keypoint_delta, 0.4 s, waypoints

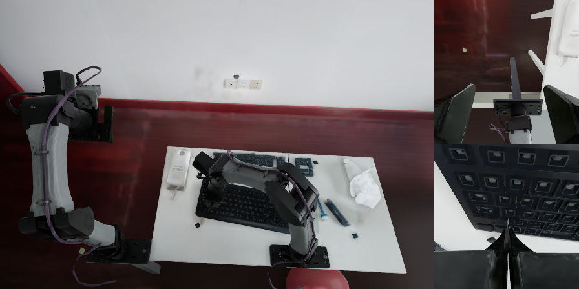R -3 961 298, -16 98 -8, 97 14 -18, 0. L -346 676 417, 2 89 45, 100 -1 -4, 87. Camera 988, 2 86 51, 100 -2 0

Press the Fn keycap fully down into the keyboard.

R494492499488496499488498499 L500500500
